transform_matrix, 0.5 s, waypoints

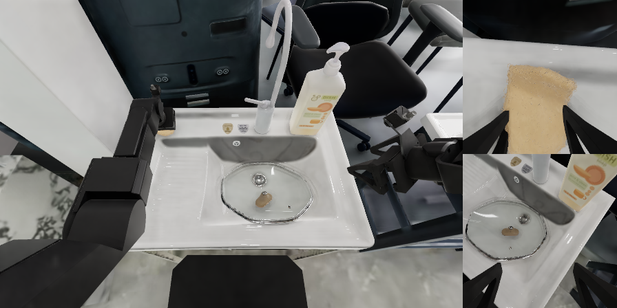R 433 -260 179, 49 37 -79, 61 -79 1, 79. L 676 265 -7, 41 4 -91, 8 -100 -1, 54. Base. Camera 217 26 568, 51 0 -86, 0 -100 0
right matrix: 0.621 0.612 0.491 0.433 0.487 -0.791 0.371 -0.260 0.615 0.009 -0.789 0.179; gripper: 0.079
left matrix: 0.910 0.082 0.407 0.676 0.073 -0.997 0.039 0.265 0.408 -0.006 -0.913 -0.007; gripper: 0.054
base: 0.000 0.000 0.000

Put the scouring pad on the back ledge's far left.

right matrix: 0.620 0.612 0.491 0.433 0.487 -0.791 0.371 -0.260 0.615 0.009 -0.788 0.179
left matrix: 0.908 0.083 0.410 0.676 0.074 -0.997 0.039 0.268 0.412 -0.006 -0.911 -0.009; gripper: 0.080
